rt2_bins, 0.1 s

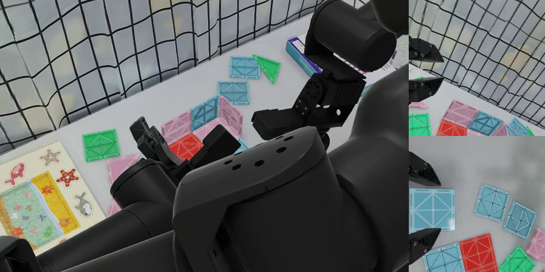R 283 -46 46, 4 33 -94, 99 -15 -1, 74. L 459 129 155, 94 -23 -26, -34 -46 -82, 28. Camera -108 381 872, 53 -36 -77, -56 -83 0

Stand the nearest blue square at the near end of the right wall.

0 135 129 132 128 129 113 105 128 128 128 128 128 128 185
